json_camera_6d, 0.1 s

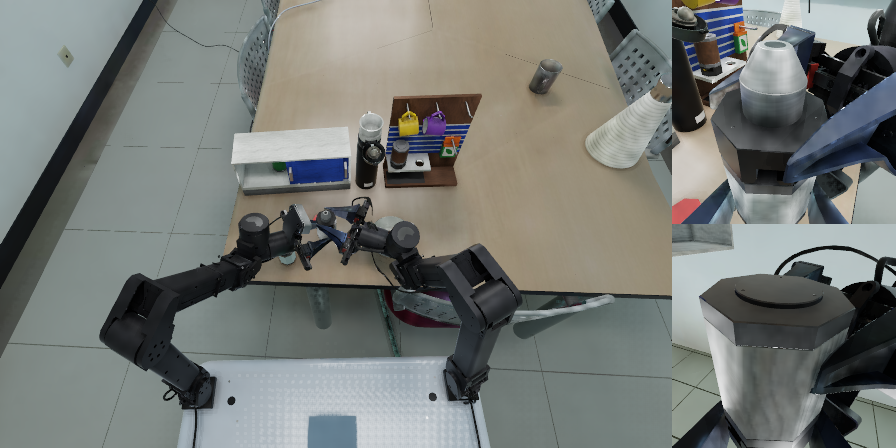R -24 -12 837, -93 -36 5, -35 82 -45, 44. L -29 19 882, 89 -24 37, 41 78 -47, 44. Camera 921, -2 -50 -87
{"right": {"position": [-0.024, -0.012, 0.837], "rotation": [-0.121, 0.440, 0.890, -0.347, 0.821, -0.453], "gripper": 0.044}, "left": {"position": [-0.029, 0.019, 0.882], "rotation": [0.177, -0.575, -0.799, 0.410, 0.781, -0.471], "gripper": 0.044}}

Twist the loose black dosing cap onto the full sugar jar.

{"right": {"position": [-0.022, -0.016, 0.835], "rotation": [-0.134, 0.433, 0.891, -0.370, 0.812, -0.450], "gripper": 0.032}, "left": {"position": [-0.029, 0.014, 0.878], "rotation": [0.172, -0.565, -0.807, 0.426, 0.781, -0.456], "gripper": 0.032}}
